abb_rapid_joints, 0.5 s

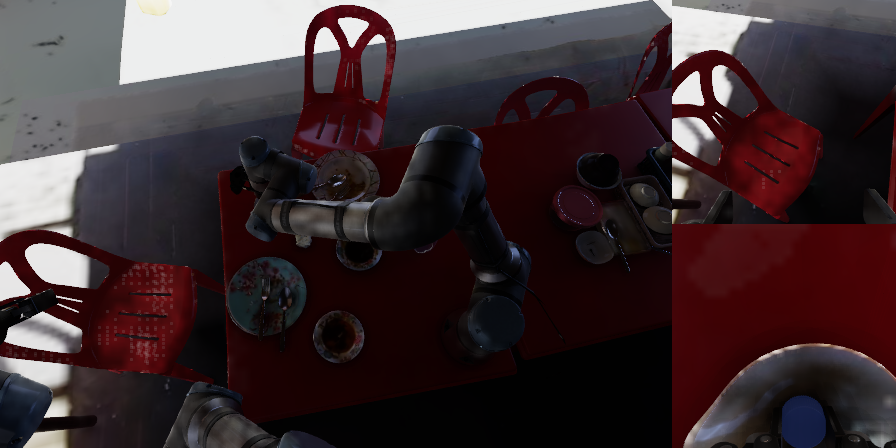R joints -48 -126 -88 -57 90 -9, 594 -37 17, 0 0 -100, 77 -64 0, 31. L joints -44 -53 -109 -85 70 41, 376 447 427, 51 2 -86, 1 -100 -3, 88. Camera 12 17 1084, 38 -18 -91, -43 -90 0
T_ROB_R: MoveAbsJ [-48.3,-125.8,-87.6,-56.8,90.0,-9.3], vmax, fine, tool0;
T_ROB_R: g_MoveTo 30.8;
T_ROB_L: MoveAbsJ [-44.2,-52.6,-109.4,-84.5,69.6,41.3], vmax, fine, tool0;
T_ROB_L: g_MoveTo 87.6;

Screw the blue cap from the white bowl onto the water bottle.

T_ROB_R: MoveAbsJ [-49.3,-113.8,-92.7,-63.7,90.0,-8.3], vmax, fine, tool0;
T_ROB_R: g_MoveTo 0.3;
